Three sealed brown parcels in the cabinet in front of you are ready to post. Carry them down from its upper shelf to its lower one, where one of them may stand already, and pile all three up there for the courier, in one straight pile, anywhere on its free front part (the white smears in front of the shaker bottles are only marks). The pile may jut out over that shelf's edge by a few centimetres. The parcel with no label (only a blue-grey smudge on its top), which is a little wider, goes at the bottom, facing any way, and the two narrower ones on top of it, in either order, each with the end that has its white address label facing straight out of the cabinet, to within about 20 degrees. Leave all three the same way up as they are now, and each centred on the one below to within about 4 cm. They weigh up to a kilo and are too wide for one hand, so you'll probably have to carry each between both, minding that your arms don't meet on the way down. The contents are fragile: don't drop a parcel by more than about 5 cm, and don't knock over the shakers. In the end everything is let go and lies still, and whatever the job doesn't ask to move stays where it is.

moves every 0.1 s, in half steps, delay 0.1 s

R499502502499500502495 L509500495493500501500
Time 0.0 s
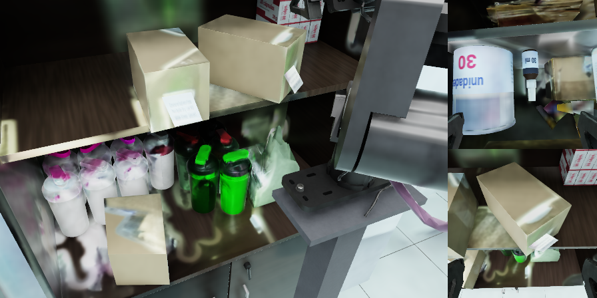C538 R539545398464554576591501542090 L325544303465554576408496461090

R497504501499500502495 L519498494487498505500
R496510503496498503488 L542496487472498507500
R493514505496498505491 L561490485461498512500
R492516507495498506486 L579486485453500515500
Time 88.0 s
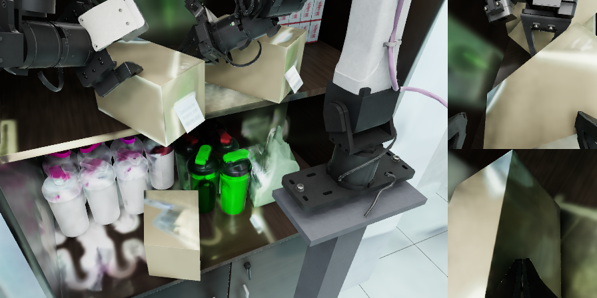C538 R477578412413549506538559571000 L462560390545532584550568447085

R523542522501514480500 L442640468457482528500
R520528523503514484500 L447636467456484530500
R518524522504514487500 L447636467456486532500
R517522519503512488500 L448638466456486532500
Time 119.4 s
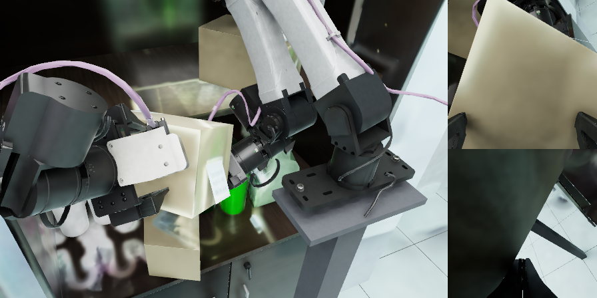C538 R486618358419540457492565576000 L479583342544544578535572440085

R510528476516486494500 L489536495504460497500
R509528478512486495500 L490534502502464496500
R505526480511488496500 L491534505499468497500
R505528480511488496500 L491534505499470497500
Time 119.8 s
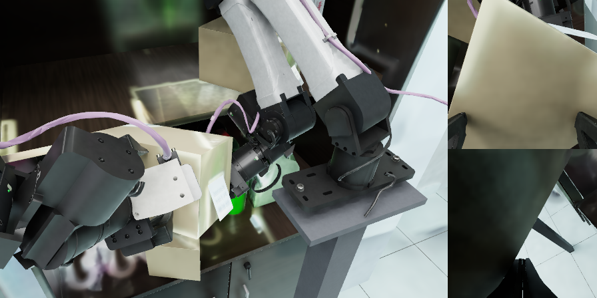C538 R487622358421546458491558581000 L479589339532543584540575447085

R507526477507488495500 L494530504500474496500
R505522476504488495500 L495524506500478496500
R504518478504488497500 L496522509501480494500
R507518477502490496500 L499520511499482493500
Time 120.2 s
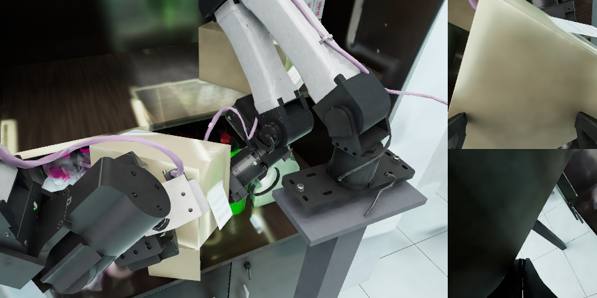C538 R487625358423549459491555583000 L479593338525543587542576450085

R508518475500490496500 L502520510499484493500
R509518473498490495500 L504518511499486493500
R507514472497488496500 L504514511499488493500
R509510473495490496500 L504508511500490491500
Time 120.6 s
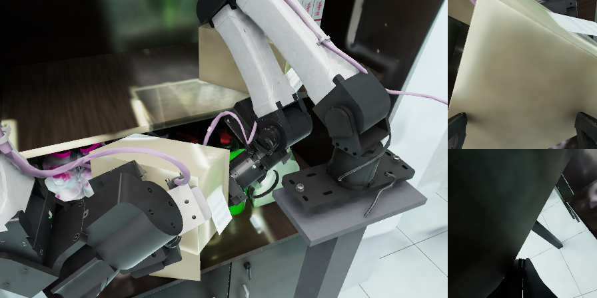C538 R487627358423550460491553584000 L479596337521544588543576452085

R510506471495490497500 L505504512500492491500
R510506469495490497500 L505502512498492490500
R510506469495490496500 L505502512498492490500
R510506471495490496500 L505502512498492490500
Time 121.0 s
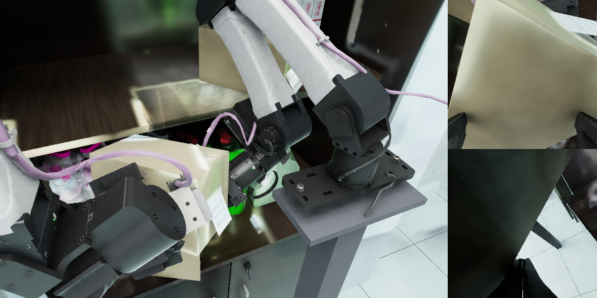C538 R487627358423550460491553584000 L479596337520544588543577452085

R510504471493490496500 L505502512498492490500
R510504471493490496500 L505502512500494491500
R510504471493490496500 L505500512500494491500
R510504469493490496500 L505500512501494489500
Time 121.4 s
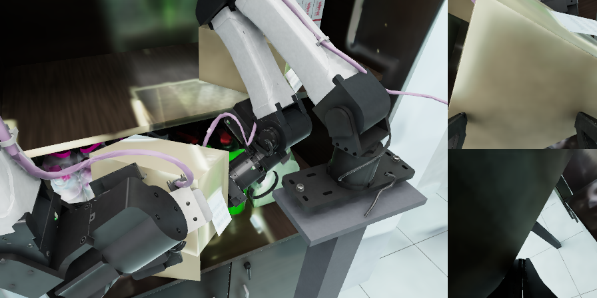C538 R487627358423550460491553585000 L479597337520544588543577452085

R510504469493490496500 L505500512501494489500
R510504471493490496500 L505500512501494489500
R510504469493490496500 L505500512501494489500
R510504469493490496500 L505500512501494489500
R505498476496488503500 L512496512502494487500
R502492481500488509500 L517490511504496487500
R507506481500490504500 L520504514503494484500
R511520483502492501500 L521520517502492481500
R516536486501496494500 L523534522499490479500
R518546486501498489500 L525542526494490475500
R517552493500502487500 L526544537493494472500
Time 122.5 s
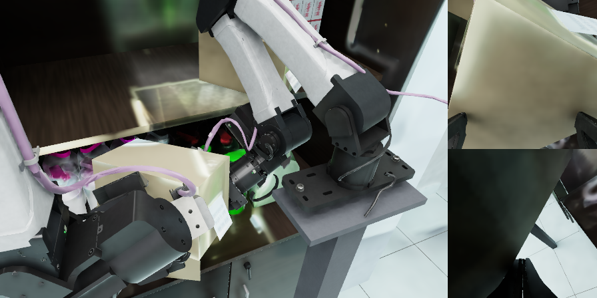C538 R488633360423553464493550587000 L479603338517543588544577454085

R516558499498506486500 L528546547492496471500
R514562509496512485500 L528546561490502471500
R512562512496514485500 L532542571493508470500
R507558517495516487500 L533536578494514471500
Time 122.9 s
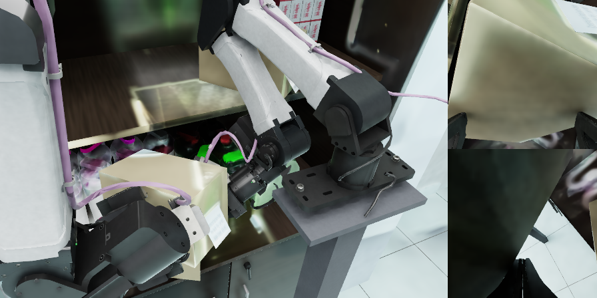C538 R489642365424558472505548588000 L476613344516548586545574450085

R504554520495518488500 L536528582498520472500
R500548518493518492500 L540516582502526474500
R499544515492518494500 L545508582503530475500
R497540514491518496500 L546500578508534475500
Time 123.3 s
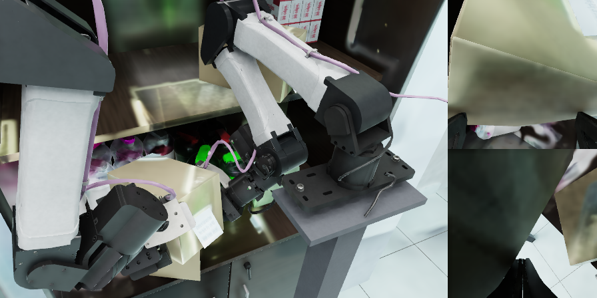C538 R489651373424563484520545587000 L471624354519554582543570444085

R496536513490518497500 L550496576510538476500
R493532514490516497500 L554490573514540476500
R491530518491518500500 L554486571517540475500
R489526523496518500500 L558480568518542473500
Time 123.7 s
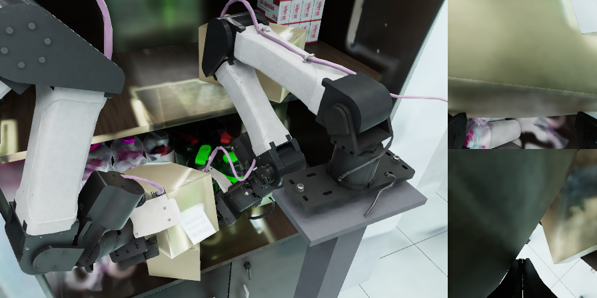C538 R490657378425565491531547583000 L466631364524558578537569437085

R486524529497520501500 L562478564518544473500
R490528535502520496500 L567466564521544470500
R493536541502524492500 L573460565524546469500
R497540547503526488500 L573468565522546468500
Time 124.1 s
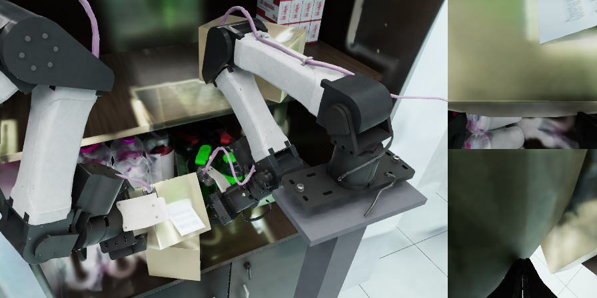C538 R488659381422562495535550579000 L461638371532560573529567432085

R497544552504528487500 L572470566523546467500
R500544551505528485500 L573466565524544465500
R502544550505526485500 L574464558526544466500
R505542549508526484500 L574462554527544467500
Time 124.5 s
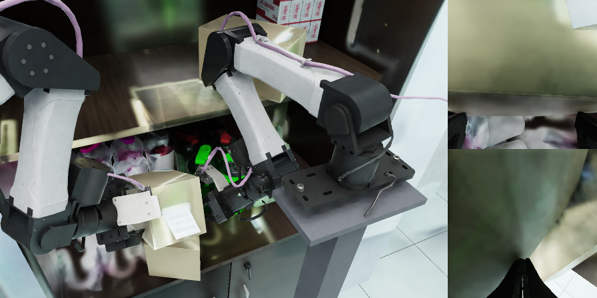C538 R487662386423564503542548577000 L459644378539560570526566430085

R508542548509526482500 L575462552527542467500
R508542548509526482500 L575462548527542467500
R509542546510526480500 L574462545529542467500
R509542546511526481500 L573462542529542467500
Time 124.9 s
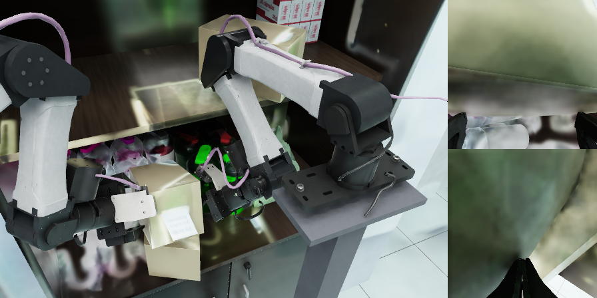C538 R487665392425566511550544575000 L458649385547556569523568430085

R509542545511526481500 L570462539529542467500
R509544536511522483500 L567462531527536471500
R508546529508518484500 L566464523524528474500
R512548521506518483500 L565466512520522477500
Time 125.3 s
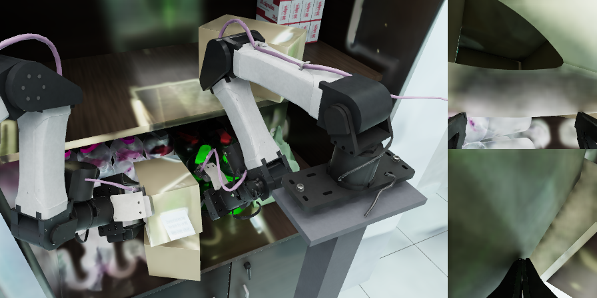C538 R487667396428567518555540573000 L458653390553550569521571432085

R514552516504516482500 L564470506516518477500
R519548511503516479500 L557472501511516477500
R523544511502516477500 L552474499509512478500
R527542513501518476500 L545480495503508479500
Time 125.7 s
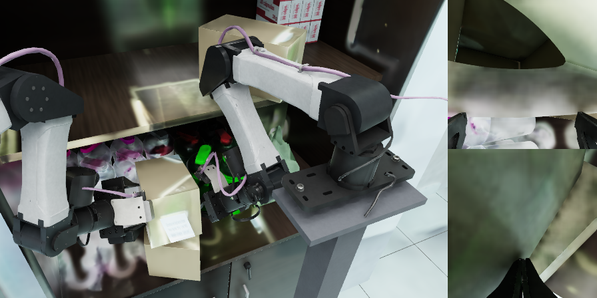C538 R487669397428567520556539573000 L458654390553547570520574435085

R531542513502520474500 L538486494501506480500
R539536512500520473500 L532488493499504484500
R547532509501518471500 L528492493496502485500
R556522505500518469500 L524490492495500487500
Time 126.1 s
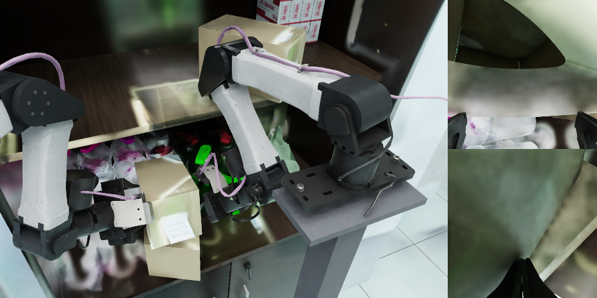C538 R487669397429567520557538573000 L458655390553547571520574436085

R561516503500516469500 L520490490497498488500
R561512507501516470500 L518490491496498489500
R550518525505520471500 L516490490497500492500
R548518534509522473500 L512492488496502494500
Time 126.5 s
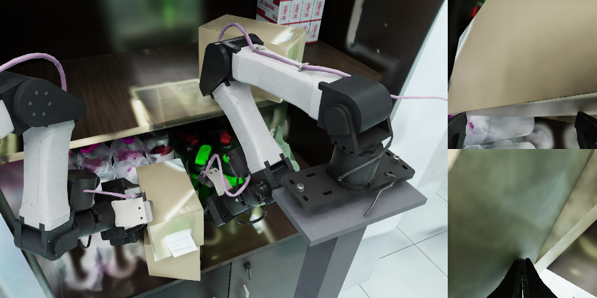C538 R490667391430570515555539574000 L458655390553546571523573436085

R551518536507524472500 L511492487498502495500
R554516535508524470500 L509492486
R556516536508524470500 L505492485497500496500
R559520538509526469500 L503494484
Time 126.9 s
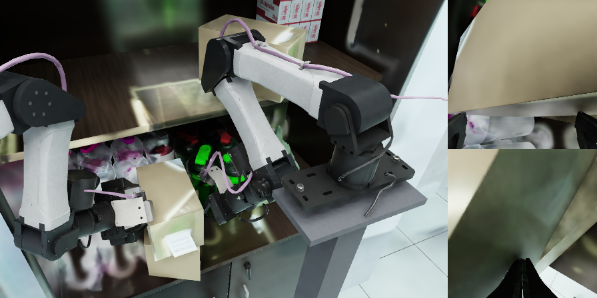C538 R490665390429569513553540575000 L458654390553546572523573436085

R560524536507528468500 L503494484
R559530538508528466500 L503498484495500497500
R556534541508528466500 L503500484495500497500
R555536542509528467500 L503500484493500496500
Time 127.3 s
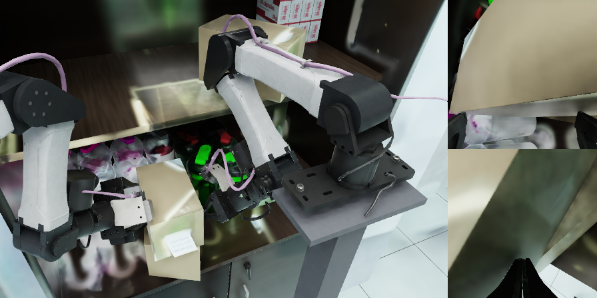C538 R491663390428569512552540575000 L458654390553545572524574437085

R555538542508530466500 L503500484493500496500
R555538542508530466500 L504502487494500499500
R554538540508528466500 L506500492
R550536535507526468500 L505498498
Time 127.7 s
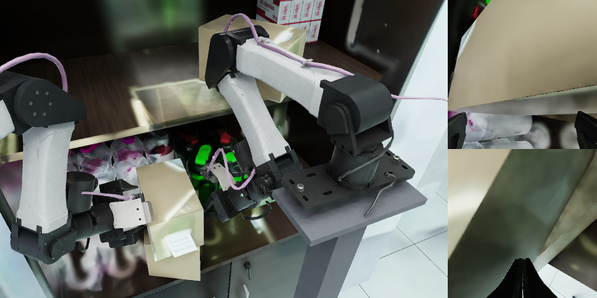C538 R493664391430570514555539574000 L458654388553546571524572435085

R542530532510524471500
R534524530510520476500
R528518529510516480500
R523514527510514485500
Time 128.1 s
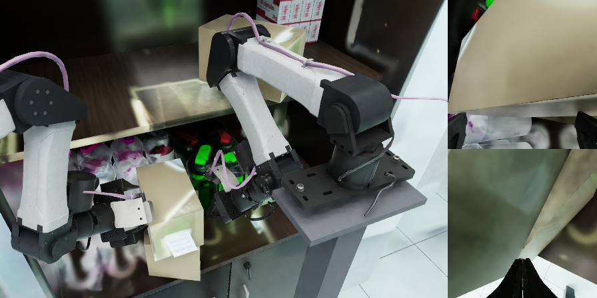C538 R496667392436575517561535571000 L459653388553546571525572435085

R515510523508512488500
R513506520509510491500
R509504513505506494500
R505502509504504497500
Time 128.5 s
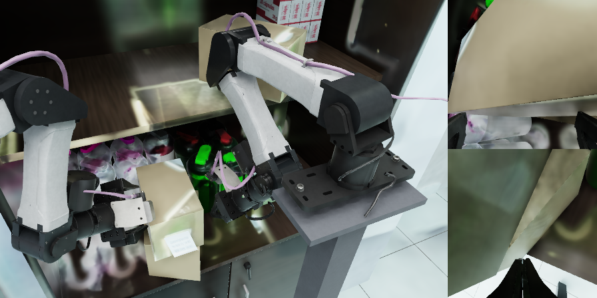C538 R498668395441578522565530569000 L459653388553546571525572435085

R501500503
hold
hold
hold
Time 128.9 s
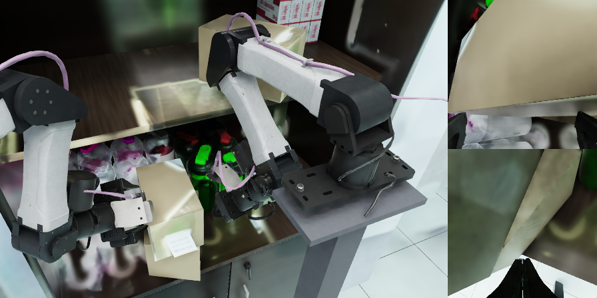C538 R499668395442578524567529569000 L459653388553546571525572435085

hold
hold
hold
hold
hold
